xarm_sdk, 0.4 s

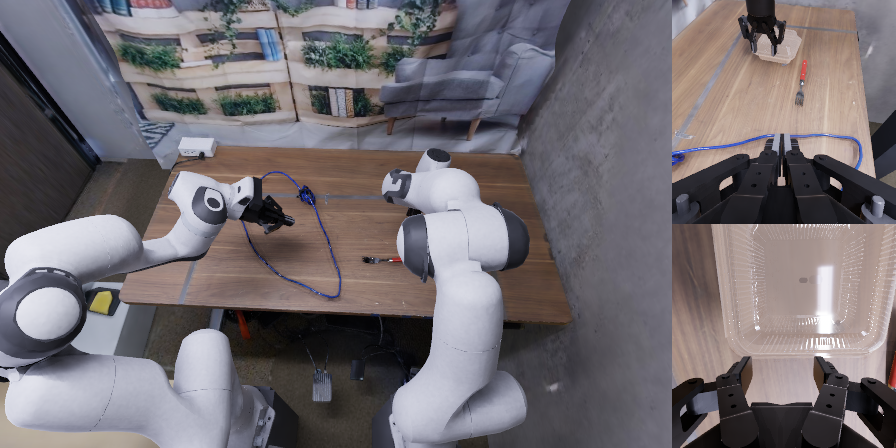R 622 -253 61, 0 8 -100, -99 11 1, 55. L 488 148 236, 13 -76 -64, -99 -17 0, 1. Camera -92 -20 1096, 55 2 -83, 4 -100 -1
right.set_servo_cartesian([621.7, -252.9, 61.3, 179.5, 4.5, -96.2])
right.set_gripper_position(548)
left.set_servo_cartesian([487.7, 148.3, 235.5, 179.9, -50.2, -80.1])
left.set_gripper_position(13)

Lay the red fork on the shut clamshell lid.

right.set_servo_cartesian([573.8, -236.9, 105.2, 179.9, 3.5, -91.3])
right.set_gripper_position(549)
left.set_servo_cartesian([487.5, 148.5, 235.4, 180.0, -50.1, -80.2])
left.set_gripper_position(4)
